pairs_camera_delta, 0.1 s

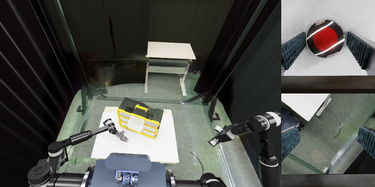R 459 278 854, -2 45 89, 79 -54 29, 84. L -171 445 1349, 13 46 88, 84 42 -34, 66. Camera 1314, 3 -67 -74

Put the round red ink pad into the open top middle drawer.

R: rotation rx=+0.0 ry=+0.1 rz=+0.0 | L: position x=+1 y=+0 z=+0 rotation rx=+0.0 ry=+0.1 rz=+0.0 grip=-8
